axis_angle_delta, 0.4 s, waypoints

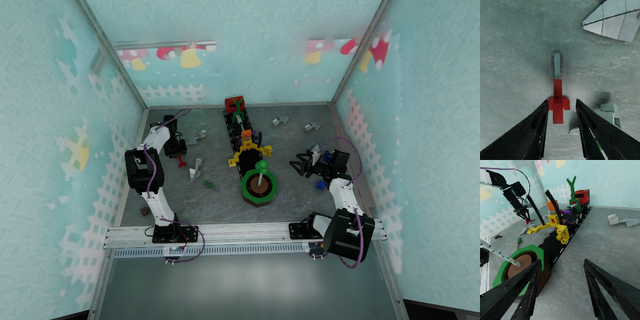R 280 -241 156, 59 74 -33, 70 -67 -25, 60. L 379 315 51, 5 -1 -100, 29 -96 2, 38. Camera -148 6 953, 48 0 -88, -2 -100 -1

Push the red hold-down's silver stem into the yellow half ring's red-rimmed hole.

right position: 0.0 0.0 -0.1; rotation: 0.23 0.93 0.29 0.6; gripper: 5.9
left position: -0.3 0.4 -0.5; rotation: 0.79 0.60 -0.15 1.1; gripper: 3.8
